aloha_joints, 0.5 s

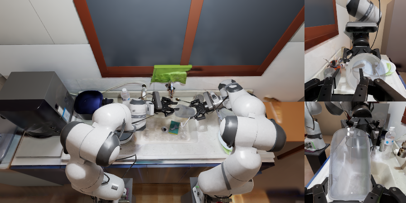R joints 1 9 -18 -131 59 91 -146, 440 -198 248, -12 91 -39, 99 14 0, 75. L joints -14 3 -12 -136 -109 123 141, 461 -118 302, 14 -96 -22, -99 -14 0, 42. Camera -124 42 1277, 54 0 -84, -1 -100 0
[-0.248, 0.060, -0.210, -2.381, -1.900, 2.140, 2.457, 0.47, 0.026, 0.151, -0.318, -2.294, 1.026, 1.591, -2.546, 0.85]

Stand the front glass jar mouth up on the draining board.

[-0.269, 0.119, -0.227, -2.327, -1.928, 2.169, 2.474, 0.48, 0.026, 0.151, -0.318, -2.294, 1.026, 1.591, -2.543, 0.39]
